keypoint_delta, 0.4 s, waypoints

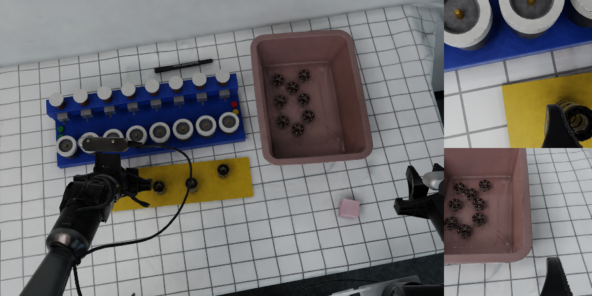R 340 719 184, -5 56 83, 100 -1 8, 37. L -202 877 219, 2 91 42, 100 0 -6, 34. Camera 953, 0 95 30, 100 0 0

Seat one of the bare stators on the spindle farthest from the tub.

R500500500496500500505500501 L503511501498502495498502493
